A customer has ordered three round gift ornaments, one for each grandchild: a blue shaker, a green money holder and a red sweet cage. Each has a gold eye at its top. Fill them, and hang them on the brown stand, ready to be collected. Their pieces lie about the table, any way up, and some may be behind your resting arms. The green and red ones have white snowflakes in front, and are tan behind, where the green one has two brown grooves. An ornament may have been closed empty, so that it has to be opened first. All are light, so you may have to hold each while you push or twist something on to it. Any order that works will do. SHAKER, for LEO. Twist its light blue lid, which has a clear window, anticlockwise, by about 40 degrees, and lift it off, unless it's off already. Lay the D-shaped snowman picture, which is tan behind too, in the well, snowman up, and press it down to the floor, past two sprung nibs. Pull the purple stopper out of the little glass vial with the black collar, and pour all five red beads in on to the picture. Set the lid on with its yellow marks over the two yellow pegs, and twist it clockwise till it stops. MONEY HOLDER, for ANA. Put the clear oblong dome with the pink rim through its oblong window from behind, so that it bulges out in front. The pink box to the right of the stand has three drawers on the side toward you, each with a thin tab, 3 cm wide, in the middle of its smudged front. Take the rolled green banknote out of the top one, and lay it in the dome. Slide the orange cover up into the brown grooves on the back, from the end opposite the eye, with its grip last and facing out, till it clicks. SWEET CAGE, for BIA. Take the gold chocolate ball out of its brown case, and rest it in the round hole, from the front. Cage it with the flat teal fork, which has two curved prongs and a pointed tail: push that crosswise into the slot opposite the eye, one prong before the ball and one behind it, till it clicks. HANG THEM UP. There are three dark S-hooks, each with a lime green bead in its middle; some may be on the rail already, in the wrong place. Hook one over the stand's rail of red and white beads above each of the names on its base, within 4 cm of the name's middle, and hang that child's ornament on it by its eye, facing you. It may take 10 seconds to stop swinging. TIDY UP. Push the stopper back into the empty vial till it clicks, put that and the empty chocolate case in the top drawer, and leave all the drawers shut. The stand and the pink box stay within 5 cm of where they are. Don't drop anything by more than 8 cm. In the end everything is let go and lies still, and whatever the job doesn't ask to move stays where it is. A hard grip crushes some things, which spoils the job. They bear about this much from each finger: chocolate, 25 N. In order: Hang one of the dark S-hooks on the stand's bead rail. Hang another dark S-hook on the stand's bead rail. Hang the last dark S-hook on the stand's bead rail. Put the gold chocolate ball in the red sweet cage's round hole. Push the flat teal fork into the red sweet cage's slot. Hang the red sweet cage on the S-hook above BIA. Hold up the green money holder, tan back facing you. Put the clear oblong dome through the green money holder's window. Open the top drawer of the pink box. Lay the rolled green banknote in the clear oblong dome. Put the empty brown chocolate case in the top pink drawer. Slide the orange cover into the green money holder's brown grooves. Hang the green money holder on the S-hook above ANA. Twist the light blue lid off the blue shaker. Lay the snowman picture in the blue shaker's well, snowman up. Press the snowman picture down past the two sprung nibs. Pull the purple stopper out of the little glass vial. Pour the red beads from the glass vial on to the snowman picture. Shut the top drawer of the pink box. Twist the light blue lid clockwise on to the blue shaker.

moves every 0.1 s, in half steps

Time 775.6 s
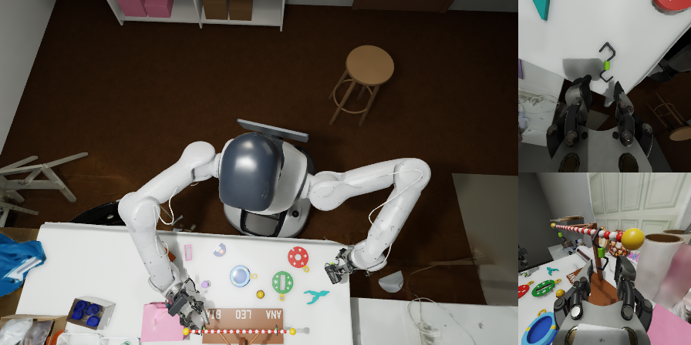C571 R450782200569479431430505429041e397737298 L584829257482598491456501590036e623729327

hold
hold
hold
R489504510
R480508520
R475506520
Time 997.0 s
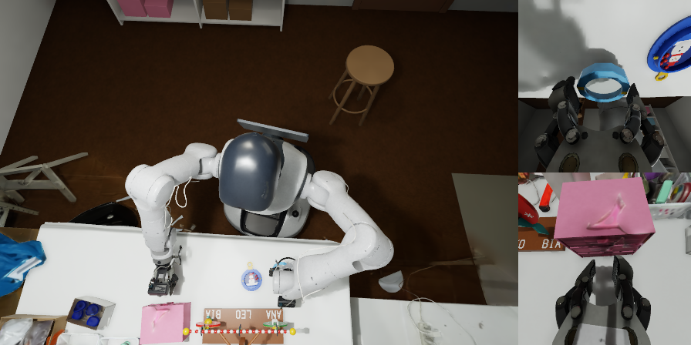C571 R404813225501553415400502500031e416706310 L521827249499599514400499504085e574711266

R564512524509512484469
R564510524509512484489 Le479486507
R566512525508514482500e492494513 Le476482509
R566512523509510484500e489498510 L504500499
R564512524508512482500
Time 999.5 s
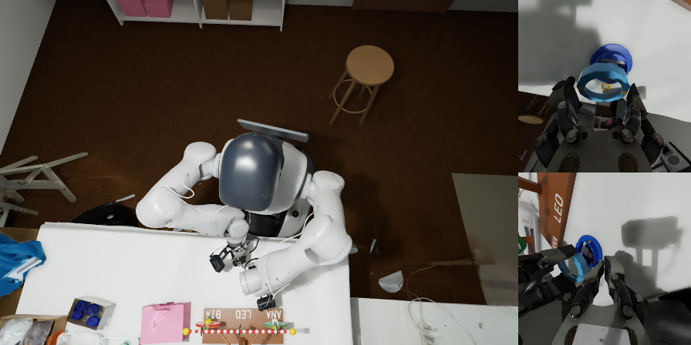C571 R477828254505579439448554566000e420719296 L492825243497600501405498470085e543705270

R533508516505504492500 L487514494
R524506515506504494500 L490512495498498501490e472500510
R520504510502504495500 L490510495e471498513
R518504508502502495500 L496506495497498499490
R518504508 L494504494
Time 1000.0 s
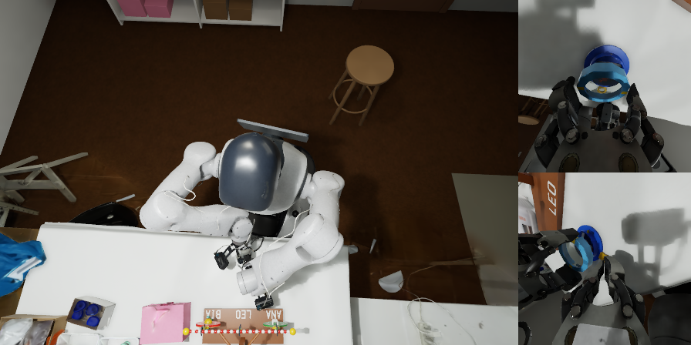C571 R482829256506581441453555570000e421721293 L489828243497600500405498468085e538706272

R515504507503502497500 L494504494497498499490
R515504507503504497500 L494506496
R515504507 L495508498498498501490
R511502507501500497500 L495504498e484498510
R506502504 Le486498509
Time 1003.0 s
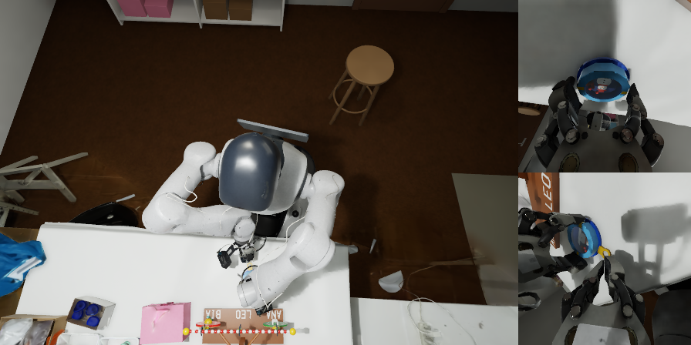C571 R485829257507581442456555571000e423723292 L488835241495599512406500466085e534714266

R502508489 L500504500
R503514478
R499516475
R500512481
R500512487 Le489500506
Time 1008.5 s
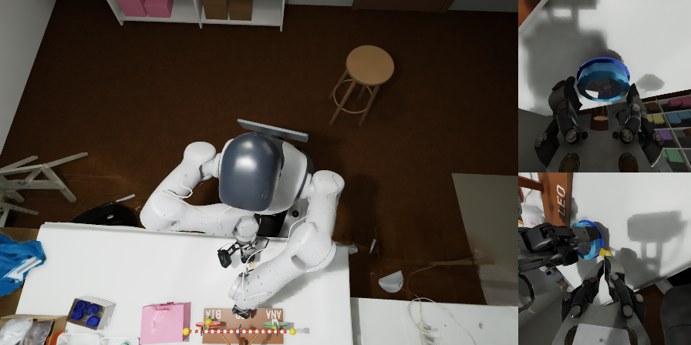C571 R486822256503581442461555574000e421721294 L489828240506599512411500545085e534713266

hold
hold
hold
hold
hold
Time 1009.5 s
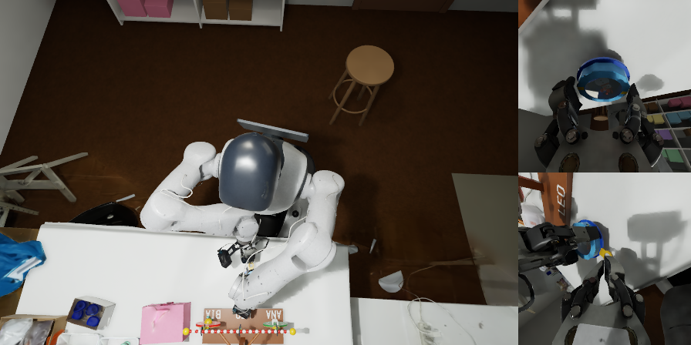C571 R486822256503581442461555574000e421721293 L489828240506599512411500545085e534713266

hold
hold
hold
hold
hold
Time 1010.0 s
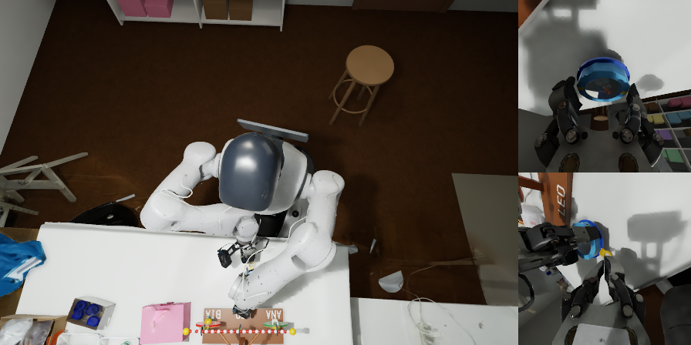C571 R486822256503581442461555574000e421721294 L490828240506599512411500545085e535713266

hold
hold
hold
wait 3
R480488497498488505500 L500488506499488509490
R461478493495476510500 L500478511497474516490
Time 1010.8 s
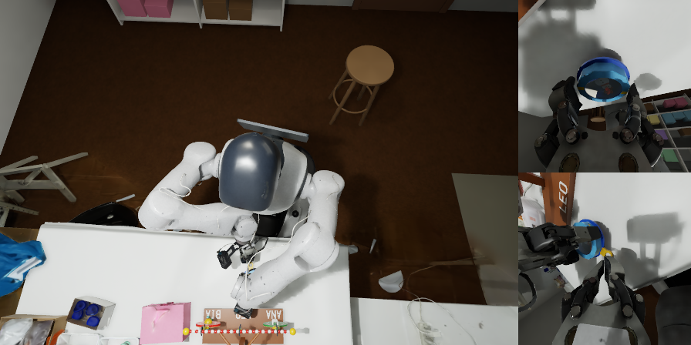C571 R484821256505581441454554570000e418720296 L489827240501599512408496539085e538712266

R445472490494474513500 L499470515496468518490
R443472491494472513500 L499470515496468518490
R443472491494472513500 L501470515496468518490
R443472489494474513500 L500470511495470521490e576484504
R445472488494474513500 L499472509495470521490e575492503
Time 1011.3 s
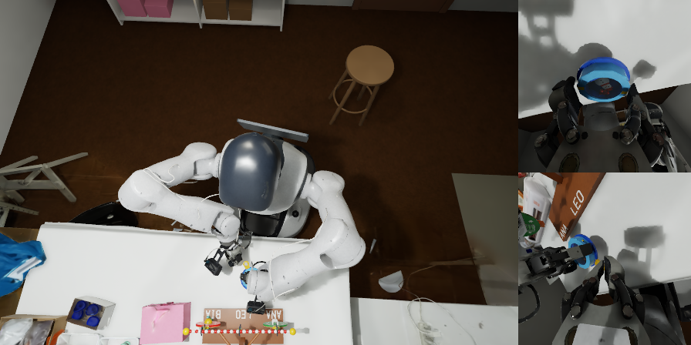C571 R472814254513579440430550551000e404714310 L489821243481598504403480511085e554706268

R443472491496474512500 L499474509497470522490
R443472491496474512500 L499474503497470520490
R445470490493476511500 L499476498497470520490
R445472490493476511500 L498478494495470523490
R446472492493474511500 L499480492495470523490
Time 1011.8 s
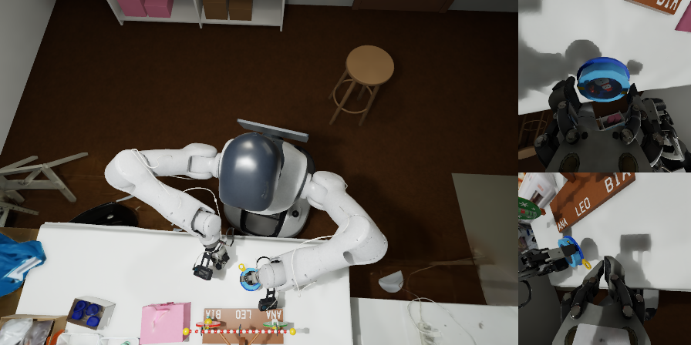C571 R460808252521578441414543526000e393713325 L488815242461592492409461485085e569705270

R464482494496488506500 L500480489497470520490
R483492495 L502480489497470520490e552514503
R496498499 L500482487495472523490e553518500
L497482491496472525490
L501484491497470522490
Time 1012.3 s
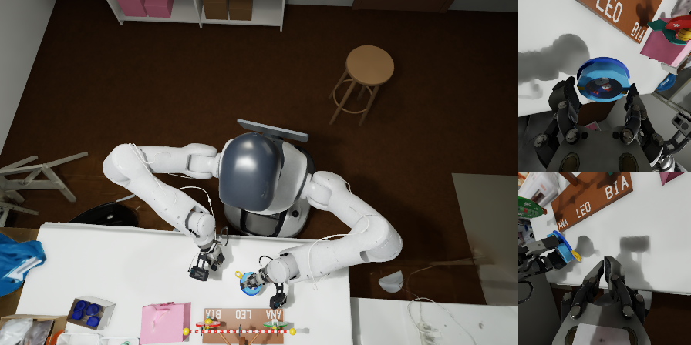C571 R457806251521577440412542523000e390713330 L487810238448581475427442464085e581708271

L501482491497470520490
L500482489497472520490
L498482490497472522490
L500482489497472522490
L499484492497472520490e521526488
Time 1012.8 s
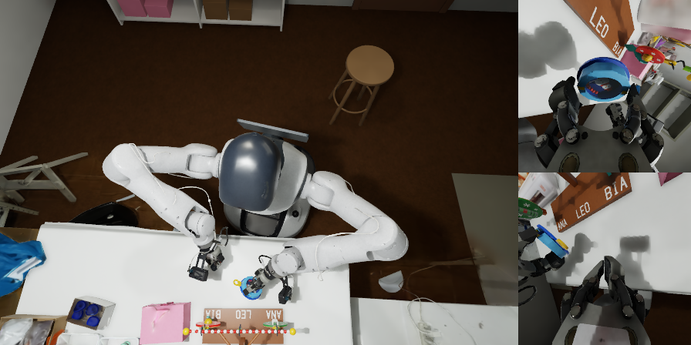C571 R456806251521577440412542523000e390713330 L487805234442569456453428450085e586711271

L498484490495470521490e514528484
L497484492497472522490
L497486492497474522490
L498484490497472522490
L498488490497472522490
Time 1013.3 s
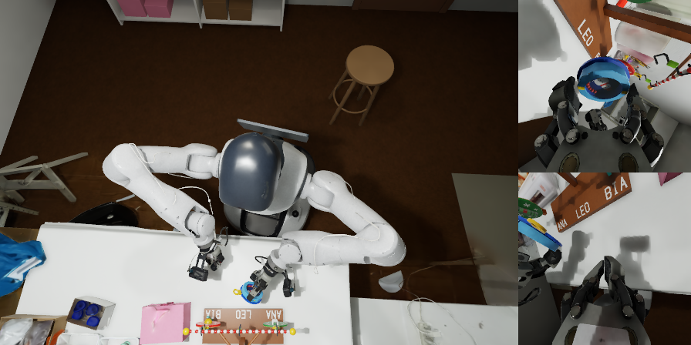C571 R456806251521577440412542523000e390713330 L487800229444554437485419444084e587717267

L496488489497474522490
L495492485497474520490
L494490479497474522490
L494492472497474522490e480538467
L496492465498472524490e481548466
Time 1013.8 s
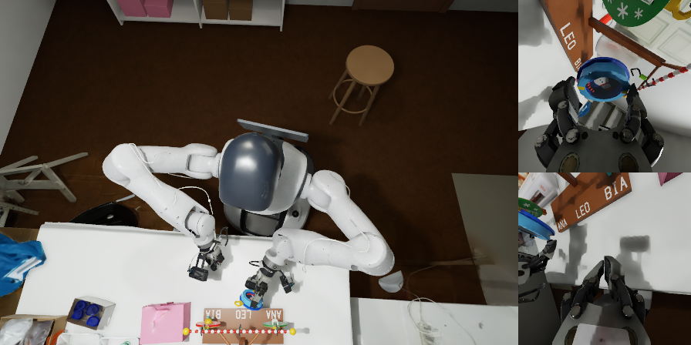C571 R456806251521577440412542523000e390713330 L487796222453540421518417447084e580723260

L493496469500476523490
L494498470498482518490
L493496475498486513490e496546478
L495498487501492508490e511548483
L498500490502492510490
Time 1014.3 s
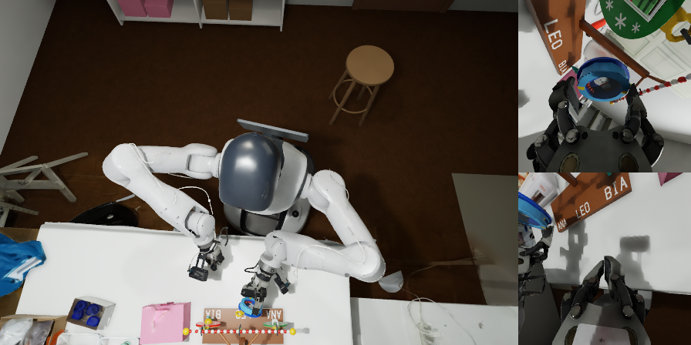C571 R456806251521577440412542523000e390713330 L486795216460533415536420452084e578733255

L497498486499492509490
L497498486498492507490
L498496488499492509490e507544489
L498498488501492508490e507544491
L497500486501492508490
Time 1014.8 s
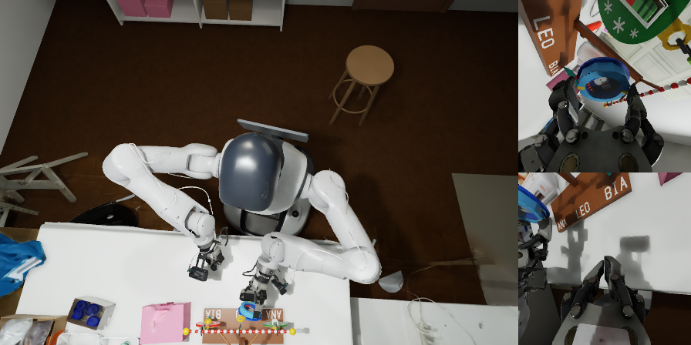C571 R456806251521577440412542523000e390713330 L486795213464530412545423455084e579741252

L496498489498494507490
L498498494
hold
L497496499
L497496499
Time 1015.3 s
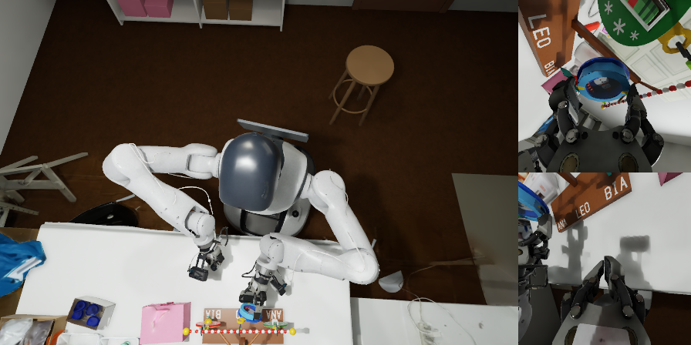C571 R456806251521577440412542523000e390713330 L486794212465529411548424457084e579744252

hold
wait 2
L497502492
L496504484499502503490
L498510482498498507490e515546499
L500516483498496507490e509556497
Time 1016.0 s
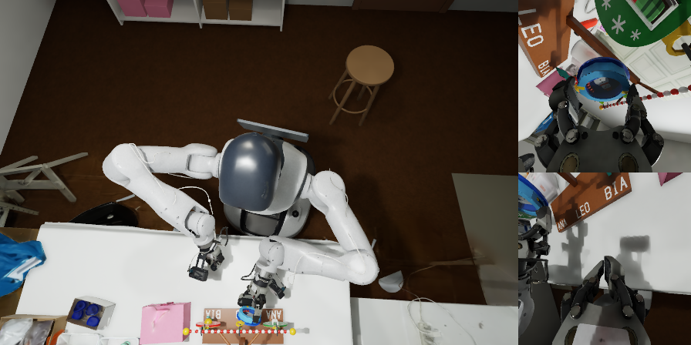C571 R456806251521577440412542523000e390713330 L485795208464526410550424458084e580749251

L498522488498494511490
L494518489493490515490
L490520491493490515490e494596500
L491524493493490517490
L494522494493490517490
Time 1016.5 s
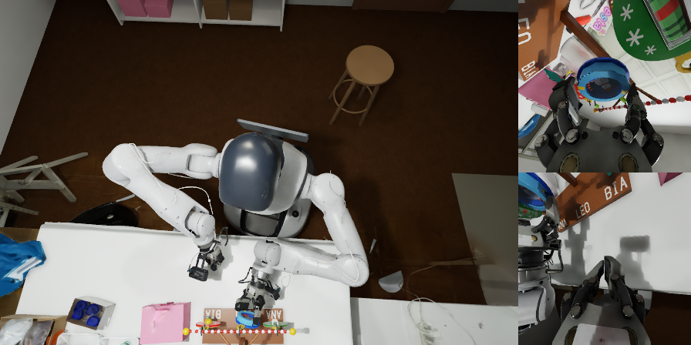C571 R456806251521577440412542523000e390713330 L483798205469514406563429469084e578768252

L490520495493494517490
L490518495493494517490e494592525
L492518495493492517490e490592531
L492516496495492517490
L495514498496494512490
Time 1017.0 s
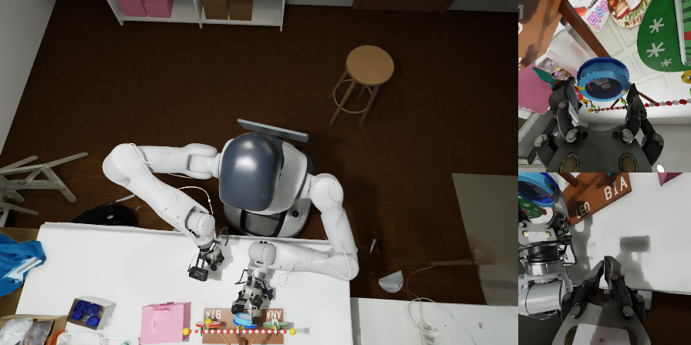C571 R456806251521577440412542523000e390713330 L481800203474502404575437478084e576787257

L495508498495496508490e492550524
L495508498496496508490e494548525
L497508499499498504516
L498502501501500502516
L500500500500500500513
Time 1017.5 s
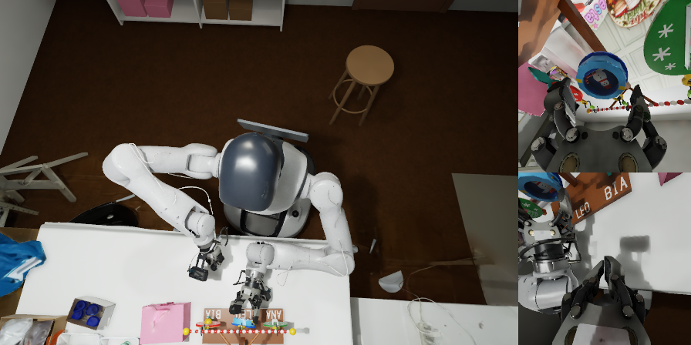C571 R456806251521577440412542523000e390713330 L480801203476499403578440481098e575794260

hold
hold
hold
hold
L504502516
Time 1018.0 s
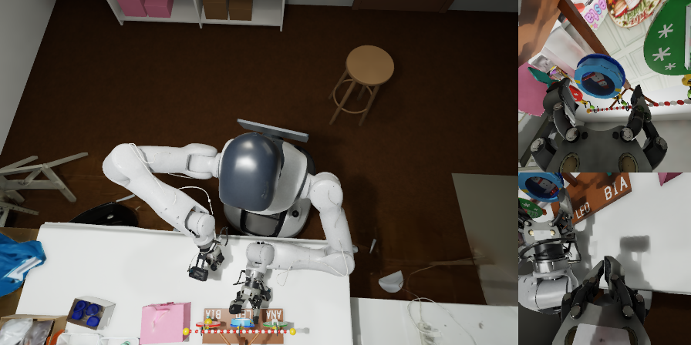C571 R456806251521577440412542523000e390713330 L480801203476499403578440481099e575794260

L505502526
L506502528e510540533
L504502516e509544537
L506506511
L504498511
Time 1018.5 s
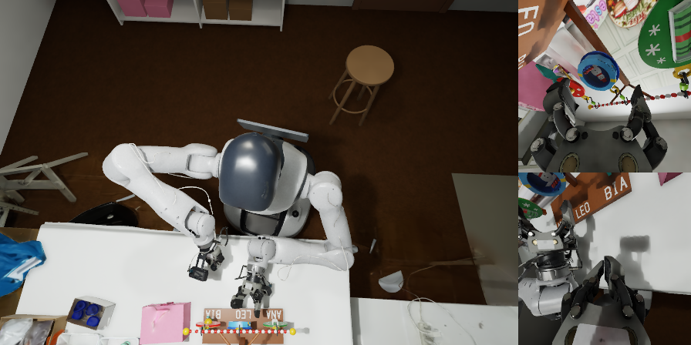C571 R456806251521577440412542523000e390713330 L481801208476499403577440481099e576801266

L503498514e505532530
L503498514e505540538
L505504513
L503500514
L502498510e501528532
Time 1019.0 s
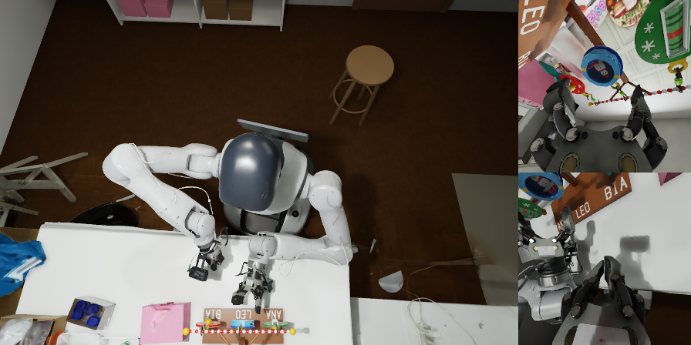C571 R456806251521577440412542523000e390713330 L482801211476498403577439481099e577806272

L501500504e500526530
L504502501
L500498500
hold
hold
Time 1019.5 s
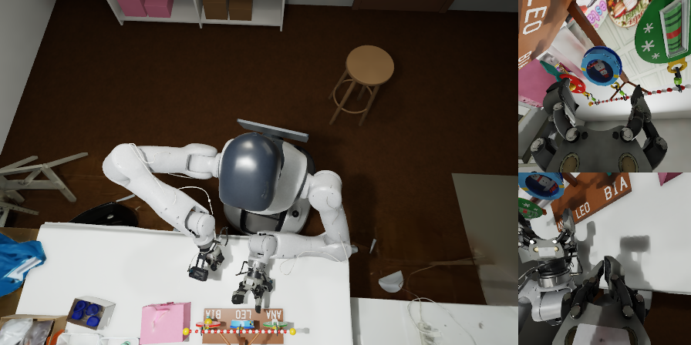C571 R456806251521577440412542523000e390713330 L482801211476499403578440481099e577809275

hold
hold
hold
hold
hold
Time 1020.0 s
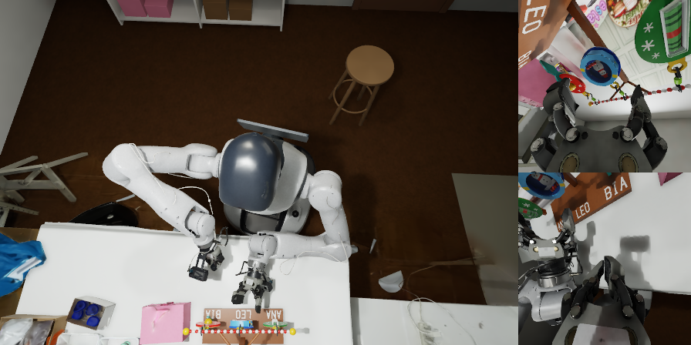C571 R456806251521577440412542523000e390713330 L482801211476499403578440481099e577809275

hold
hold
hold
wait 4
R500500500500500500540 L521490518
R500500500500500500540 L541480538
